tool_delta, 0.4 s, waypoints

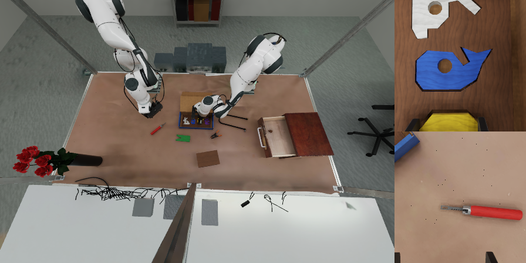R -347 842 427, 0 100 0, -67 0 -75, 81. L 2 1034 449, -21 98 1, 6 0 100, 56. Camera 1063, -1 95 31, 100 1 0

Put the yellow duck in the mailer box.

R500500500500500500499 L500499507500500500461
